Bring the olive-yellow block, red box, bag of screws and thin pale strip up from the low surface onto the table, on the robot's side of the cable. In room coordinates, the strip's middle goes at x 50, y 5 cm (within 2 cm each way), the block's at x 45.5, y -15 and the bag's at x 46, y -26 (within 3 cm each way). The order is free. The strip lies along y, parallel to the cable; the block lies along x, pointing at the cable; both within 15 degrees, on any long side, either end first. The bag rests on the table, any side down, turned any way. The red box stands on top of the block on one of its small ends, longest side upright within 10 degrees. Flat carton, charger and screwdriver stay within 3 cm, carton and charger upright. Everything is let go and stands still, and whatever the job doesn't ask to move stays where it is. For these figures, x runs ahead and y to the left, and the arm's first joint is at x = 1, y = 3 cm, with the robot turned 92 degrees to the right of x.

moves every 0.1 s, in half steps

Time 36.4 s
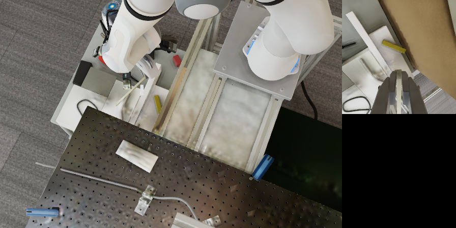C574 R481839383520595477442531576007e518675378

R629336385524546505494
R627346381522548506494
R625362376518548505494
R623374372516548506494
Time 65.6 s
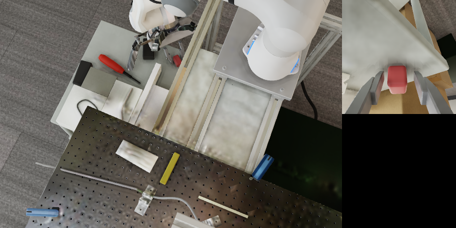C574 R508913430527579445409502459039e514753423

R502496499499498498460
R502496499499498498469
R502496499499500498476
R502496499499500498476
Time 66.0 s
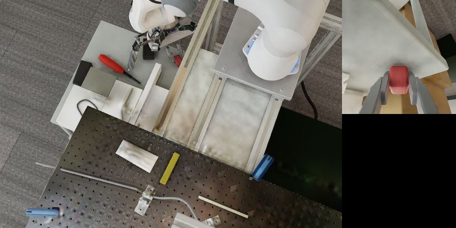C574 R508913430527579445409502458025e514752422

R502496499499500498476
R495476498503504497490
R489458496505508496490
R475424487510520489490
R464394478517530484490
R451366467523542477490
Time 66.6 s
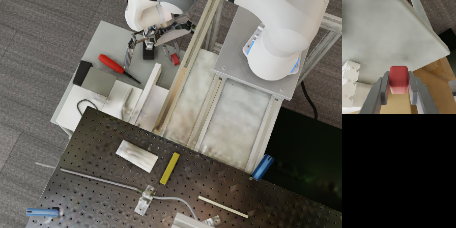C574 R504905428527580446407508465025e510743420

R446348456527550473490e450332441
R447336442531558471490e457318425
R451332432533562470490
R463332420534566472490
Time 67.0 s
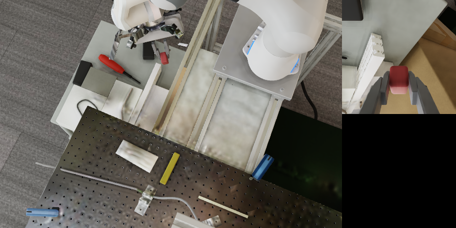C574 R493883419526583450404525492025e504721410

R472334416536568473490
R482338408537570475490
R489340404537572475490
R493344398536574478490
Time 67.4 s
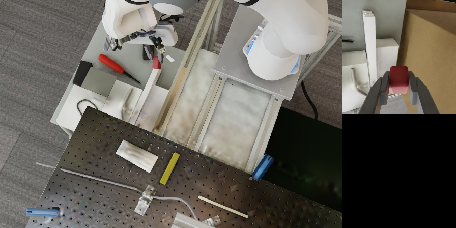C574 R488861405523587457412537528025e506698393

R497346397536576478490
R498354396532576479490
R498358396531578480490
R499364393528580479490
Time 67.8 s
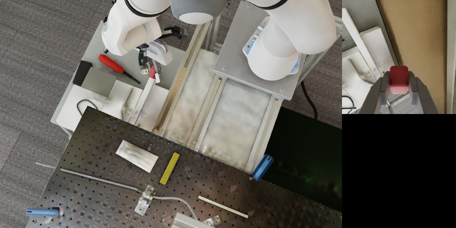C574 R488840387521591464434541563025e516677377

R501366393525584478490
R505370391523586477490
R508374394520586476490
R514380398515584474490
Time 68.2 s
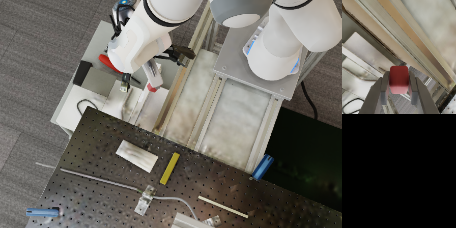C574 R489823368520592466472539588025e532663368

R518384401510584474490
R524392405506586473490
R529396407501586473490
R534402409495586474490
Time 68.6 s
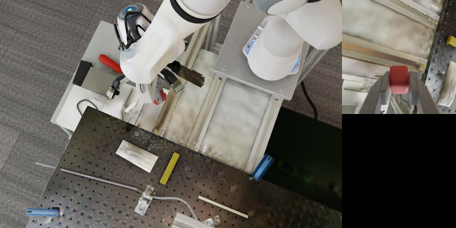C574 R494809352519591462516535592025e546653369

R536406408493586473490
R536414408487586475490
R533420405485588476490
R527432407483586477490
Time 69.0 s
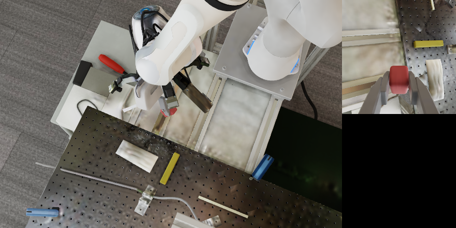C574 R501799338515586451556533576025e558648375

R523442412484582479490
R514454416483582477490
R507464416483584475490
R495476419481584471490
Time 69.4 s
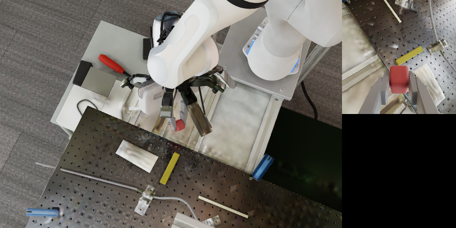C574 R506793324505579439585529544025e565646377

R487486420478582470490
R475500423476580469490
R468512427473578468490
R463532429470574467490
